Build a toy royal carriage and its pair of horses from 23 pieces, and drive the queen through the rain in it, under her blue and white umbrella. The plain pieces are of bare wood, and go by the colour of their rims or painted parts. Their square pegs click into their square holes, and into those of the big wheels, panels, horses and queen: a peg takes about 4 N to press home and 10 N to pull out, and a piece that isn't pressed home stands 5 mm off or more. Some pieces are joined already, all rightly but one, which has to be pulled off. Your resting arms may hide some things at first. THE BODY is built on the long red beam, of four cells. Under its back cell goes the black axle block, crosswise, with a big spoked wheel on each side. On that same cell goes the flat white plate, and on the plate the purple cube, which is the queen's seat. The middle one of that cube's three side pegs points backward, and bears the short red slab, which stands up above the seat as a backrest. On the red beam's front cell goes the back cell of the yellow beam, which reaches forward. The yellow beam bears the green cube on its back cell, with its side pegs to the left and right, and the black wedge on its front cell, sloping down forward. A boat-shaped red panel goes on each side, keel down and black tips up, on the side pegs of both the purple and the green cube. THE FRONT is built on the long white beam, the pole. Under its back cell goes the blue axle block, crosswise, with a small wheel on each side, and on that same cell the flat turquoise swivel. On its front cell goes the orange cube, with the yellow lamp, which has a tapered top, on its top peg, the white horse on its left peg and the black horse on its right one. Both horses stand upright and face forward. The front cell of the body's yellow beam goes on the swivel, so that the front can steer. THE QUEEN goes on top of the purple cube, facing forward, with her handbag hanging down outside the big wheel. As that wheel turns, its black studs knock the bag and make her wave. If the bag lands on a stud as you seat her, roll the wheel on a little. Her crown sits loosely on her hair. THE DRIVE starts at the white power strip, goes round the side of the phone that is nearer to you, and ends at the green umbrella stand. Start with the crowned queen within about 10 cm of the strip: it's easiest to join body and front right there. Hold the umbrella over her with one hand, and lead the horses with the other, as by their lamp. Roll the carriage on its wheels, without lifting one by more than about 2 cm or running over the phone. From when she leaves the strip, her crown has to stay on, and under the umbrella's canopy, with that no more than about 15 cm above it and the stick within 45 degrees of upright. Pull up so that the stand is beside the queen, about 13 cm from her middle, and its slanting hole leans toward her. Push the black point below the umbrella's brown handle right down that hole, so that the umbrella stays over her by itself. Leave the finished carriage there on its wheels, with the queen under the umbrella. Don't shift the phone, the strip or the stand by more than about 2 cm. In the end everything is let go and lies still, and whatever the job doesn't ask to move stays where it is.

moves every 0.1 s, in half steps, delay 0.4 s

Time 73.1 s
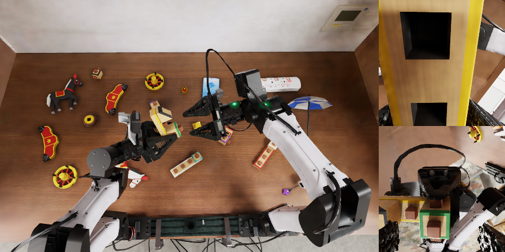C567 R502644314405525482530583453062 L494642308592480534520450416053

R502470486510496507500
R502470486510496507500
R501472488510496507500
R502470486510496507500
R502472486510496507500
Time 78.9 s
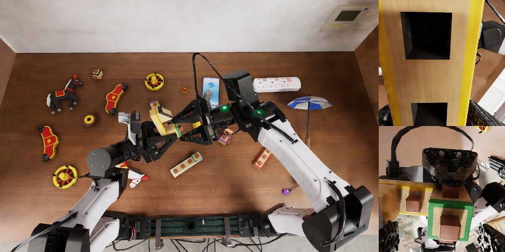C567 R495639308406524478531586461062 L494642308592480534520450416053

R495520511493504494500
R495520511492504493500
R495520511492504493500
R497520512492504493500
R497520512493504494500
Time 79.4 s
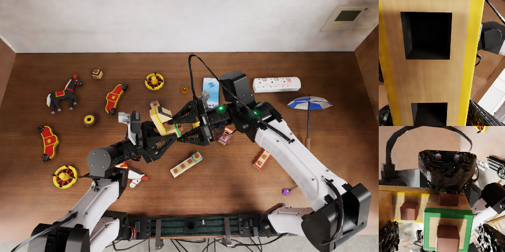C567 R493640307406525477533585460062 L494642308592480534520450416053

R495520511493502496500
R497520510493502496500
R497520510493502496500
R497520510493502496500
R497520510493502496500
R497520510493502496500
R497516510493502496500
R498512506495502496500
R499506504
R499504502
R499504502
R499504502
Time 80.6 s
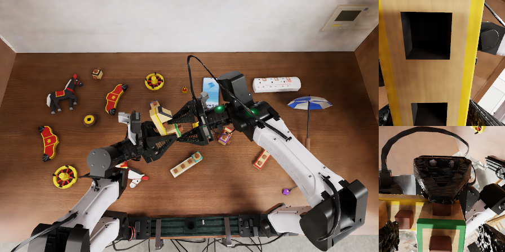C567 R492642308406526477534584457062 L494642308592480534520450416053

R499504502
R501504502
hold
R499502502499502498460
R499502502499502498460
R499502502500502500460
R500502500500502500470
R500502500500502500470
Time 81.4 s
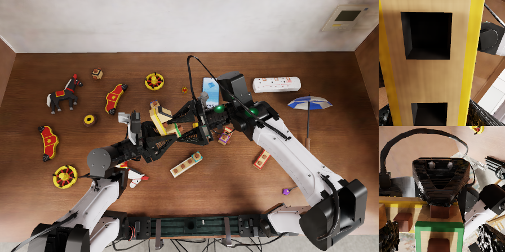C567 R492643309406526477534583457052 L494642308592480534520450416053

R502502501501502498470
hold
hold
hold
hold
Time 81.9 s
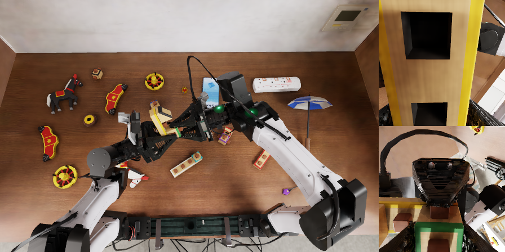C567 R492643309406526477534583457031 L493642308592480534520450416053

L499500502500500500533
L499500502500500500533
L500500500500500500526
R501494498
R499492496
R499492496
R499492496
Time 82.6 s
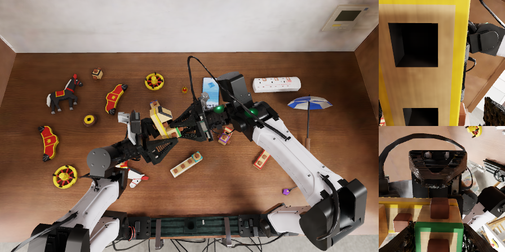C567 R492644309406528479535583456031 L493642309592480534521450416084

R499492496
R499492496
R499492496
R499492496
R499494496
R499494496
R501494496
R501494496
R501494496
R501494496
R501494496
R501494498
R501496498
R501496498
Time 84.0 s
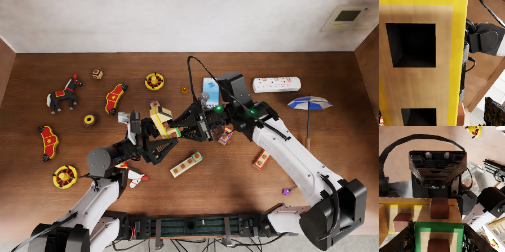C567 R492644309406528479535583456031 L493642308592480534520450416085

hold
hold
hold
hold
hold
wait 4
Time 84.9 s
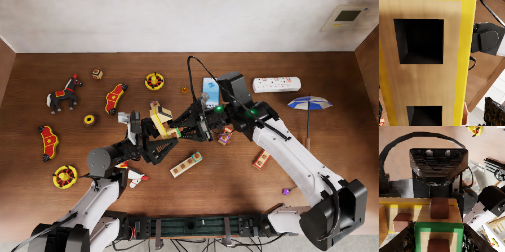C567 R492643309406527478535583456031 L493642308592480534520450416085

L475506493498502508500
L449512483495504515500
L447482489497506512500
L464452494496510505500
L477436506494508500500
R500472500498504506490 L474406526496502493500
R499444502499508510490 L467388540497496489500
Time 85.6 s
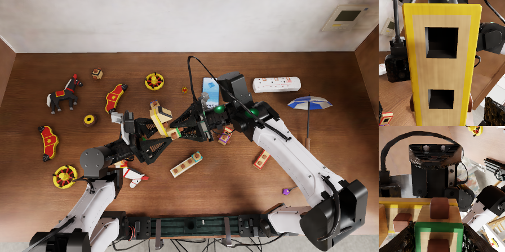C567 R492643309406527478534583456031 L488643309592484536524451417085

R511452505503510503490 L464392552494490486500
R519476512507512496490 L465412556490488485500
R523492528517514491490 L464422558491486483500
R518490532523512494490 L471442548492488485500
R523490536531512493490 L468446551492484483500
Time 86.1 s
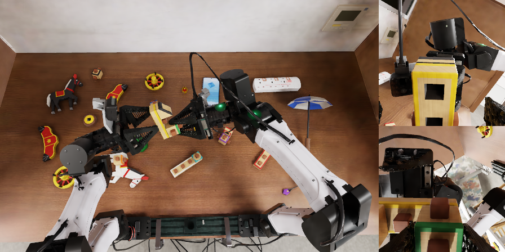C567 R492638309405524481530586459031 L481628312592483536524452415085

R527498537536512492490 L462444560495480482500
R532502541541514489490 L454434572497476480500
R523500534536512492490 L462448558496480484500
R526504533534510489490 L459454561498478485500
R530510532535510487490 L453456567498476485500
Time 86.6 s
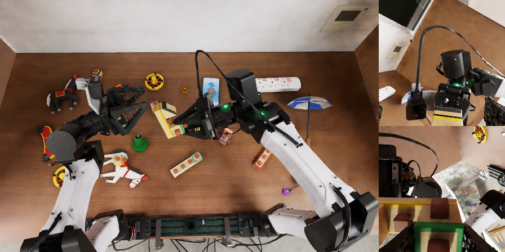C567 R495638310405529485532586461031 L476616321588478542526448419085

R537518536536512484490 L443454579499470483500
R530512532531510486490 L455464562501476488500
R531516528532510484490 L453470561503474490500
R536524527530508482490 L448474570502470492500
R541530529533510479490 L440478582500466492500
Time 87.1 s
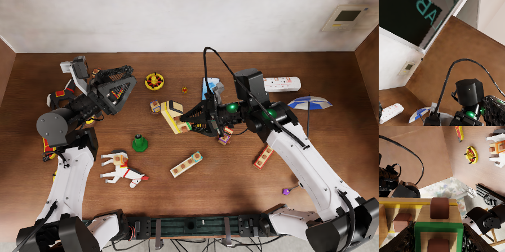C567 R500640313407535495535590475031 L469609333580473553531443424085

R534528527526508483490 L452478563504472495500
R537534523525506480490 L448486562503470497500
R541540523523506478490 L445492567501466498500
R547544524528506475490 L435498579498462499500
R536534519523504480490 L448496562502470501500
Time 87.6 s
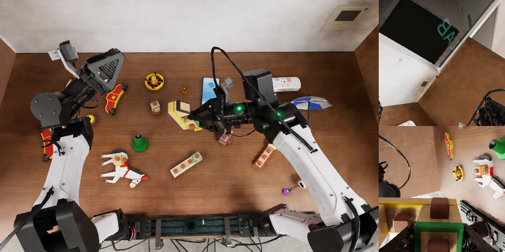C567 R505642317409542506541590490031 L461607345570471566539438432085

R539536518523504478490 L447500559503468503500
R545538517524504474490 L444508563498468506500
R553544518527504471490 L435518571496464507500
R541536516521504477490 L449508552500472506500
R542538514520502475490 L450514550498470508500
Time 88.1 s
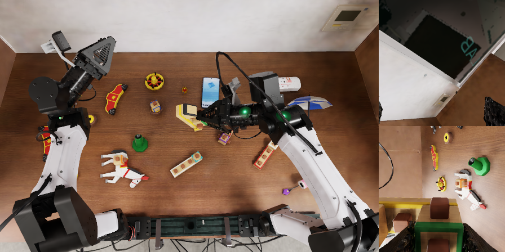C567 R511646319414550514550586503031 L452609358556474578550435442085

R546542514521500473490 L447522553495470511500
R554546514524500469490 L441530560492466512500
R559546511525498466490 L436540560489466516500
R562548508523496463490 L435544558489466517500
R560546509523496465490 L439540553490468518500
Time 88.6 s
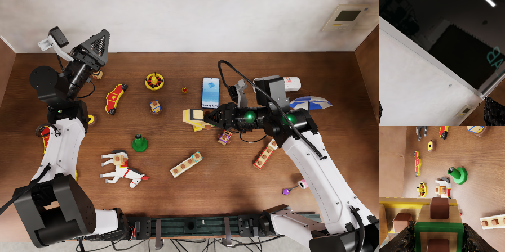C567 R517651320420556521560579512031 L445615367545480587559434454085

R560548507523494463490 L440544549489468522500
R563550504522492461490 L440550547487468523500
R560546501520492462490 L444546542487472523500
R563546500518490461490 L445552538484474525500
R566548496516488459490 L444556535482474526500
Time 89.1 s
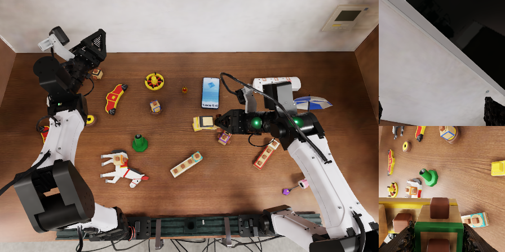C567 R526657321430566528571566524031 L435627377530494595571435474085

R562546495515490463490 L449550531484476525500
R564548494514488460490 L448554526483478528500
R568550489512486458490 L449560525479478529500
R562544489511486462490 L454552522482482526500
R565546486510484459490 L453556519481484528500
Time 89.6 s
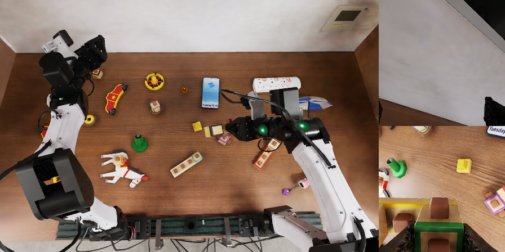C567 R536664320442575533581547536031 L428641384516511598581442494085

R568548482508482459490 L453562517476484531500
R561544483505484462490 L458554515479486527500
R563546479504482459490 L457556510479488529500
R568548474502478457490 L458562506474490530500
R561542478501482463490 L462550508478490525500
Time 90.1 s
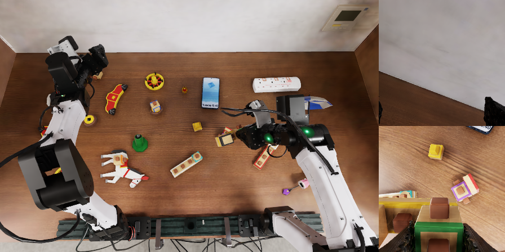C567 R546670317455582535584527547031 L421655387504528596589455510085

R562544474499480462490 L463556504477492529500
R566548467495476459490 L463562499473494529500
R557542471494480465490 L468550501478494527500
R557546469494476463490 L469548499478496525500
R558548465494476465490 L471542498478498525500
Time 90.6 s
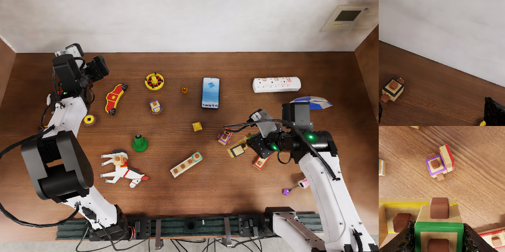C567 R555677313468588534582507557031 L416669386494545589593471521085

R556546465491478466490 L475538499481498522500
R546544472492482471490 L479530502484498518500
R536542477492486477490 L480522503487498515500
R533542481493490481490 L482514503490498512500
R529534486492494483490 L484510506493498510500
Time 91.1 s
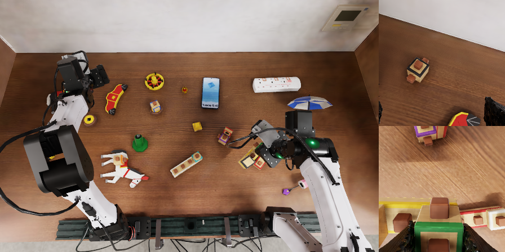C567 R564684308481593530573493568031 L412681384486558580596488526085

R525528486494496486490 L486510506495498509500
R522526490495498488490 L489506507496498505500
R519528491495500490490 L491504508
R517528492494502492490 L491502508
R517530492493502494490 L491502508
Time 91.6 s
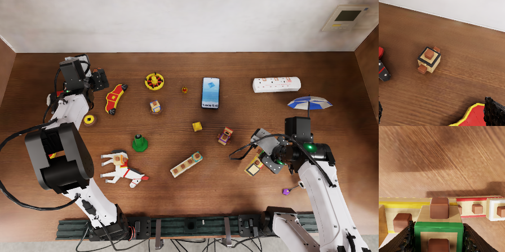C567 R568690305487595528566487574031 L410685383481562576597497526085

R515526492493502494490 L491502508
R515522492492502493490 L491502508
R513516491492502493490 L493502508
R514514494493502494490 L493502508
R514514494493502494490 L494502507
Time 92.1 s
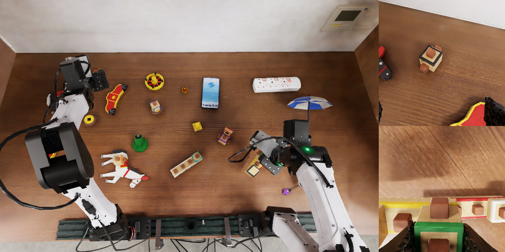C567 R569693305489595528565485575031 L410686382481563575597498526085

R512516493493502496490 L494500507
R513516491491502495490 L494500507
R513516491491502495490 L496500505
R513516491491502495490 L497500503
R513514491491502495490 L497500503
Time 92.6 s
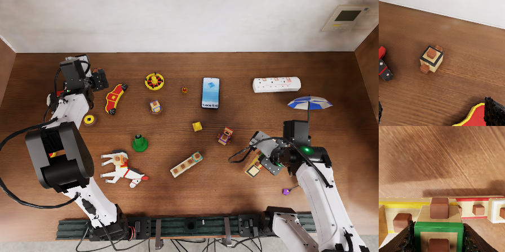C567 R569693305489595529564485575031 L409686383481563575597499526085

R513514491491502495490 L497502503
R513514491491502495490 L497502503
R513514491491502495490 L497502503
R513516491491502495490
R511512493493502496490
R508508494495502496490
R506508493
R506508493
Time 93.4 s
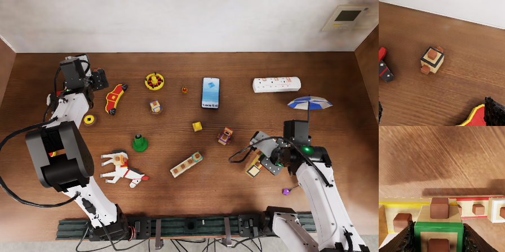C567 R570694305489595528564485575031 L409686383480563575596499526085

R506508493
R504508493
R504508493
R504506495
R504506495
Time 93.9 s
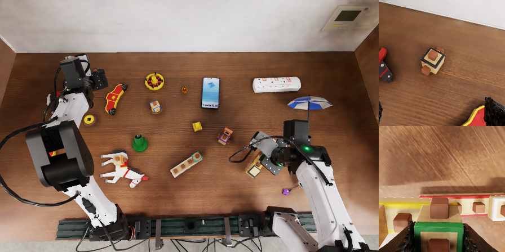C567 R570694305490596527564486575031 L409686384480563575596499527085

R504506495
R504506495
R504506495
R502504494
R501504496
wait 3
R501508498496500499490
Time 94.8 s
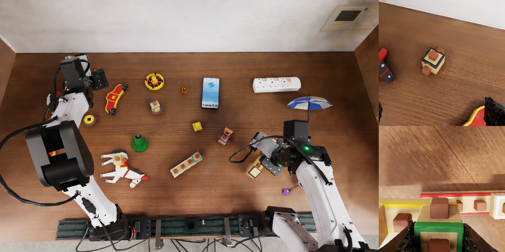C567 R571695304491596526565486575031 L409686384480563575596499527085

R499514498494500500490
R499516498494500500490
R498516499494500500490
R498514501494500500490
R499510504
R499508504
R499508504500500500490
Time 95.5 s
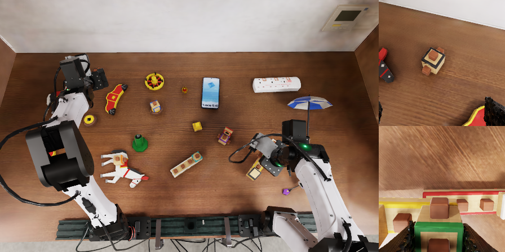C567 R571697303491597522565489575031 L409686384480563575596499527085

R497506503
R497504503
R498500506
R498500506
R499500504
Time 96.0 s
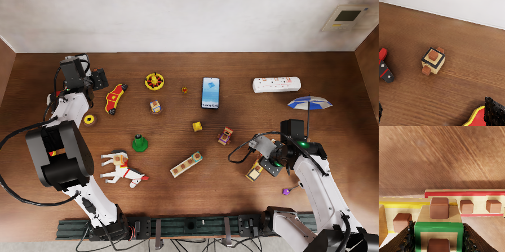C567 R571699303491598518565492576031 L409686384480563575596499527085

R498500506
R498500506
R499500504
R499500504
R499500504
R498500506
R499500504
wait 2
R497500503
R497498503
hold
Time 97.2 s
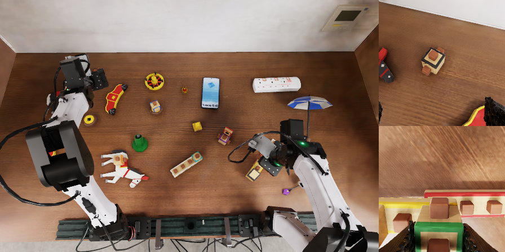C567 R571700303491598518565492576031 L409686384480563575596499527085

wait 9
R499504502498500501490
R500508500496500501490
R501510498
R501510498496500501490
R499510496494500500490
R499512496494500500490
R501508496
R501504498
R501504498
